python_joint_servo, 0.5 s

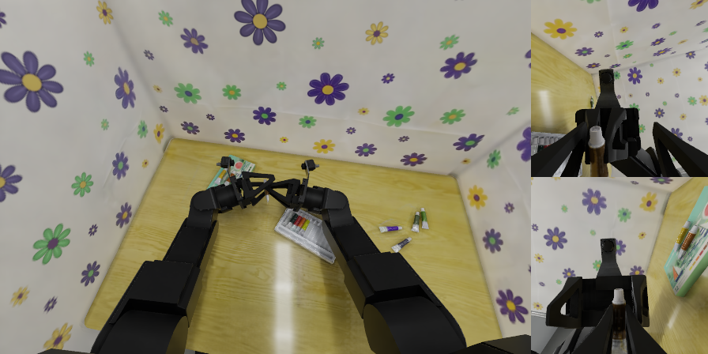R joints -12 -2 7 -46 -88 42 67, 506 13 133, 25 97 6, 19 1 -98, 11. L joints 9 0 -6 53 90 -41 -65, 512 13 153, 32 -94 9, -23 1 97, 64. Torso joints 0. Base. Camera 214 28 678, 51 -1 -86, 0 -100 1
right.servo_j([-0.211, -0.031, 0.125, -0.806, -1.542, 0.740, 1.167])
right.gripper.move(0.011)
left.servo_j([0.164, -0.002, -0.104, 0.927, 1.578, -0.709, -1.130])
left.gripper.move(0.064)
torso.move(0.000)
base.move(0.000, 0.000, 0.000)

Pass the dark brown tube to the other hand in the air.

right.servo_j([-0.207, -0.031, 0.124, -0.807, -1.537, 0.745, 1.161])
right.gripper.move(0.000)
left.servo_j([0.131, -0.002, -0.096, 0.947, 1.592, -0.721, -1.123])
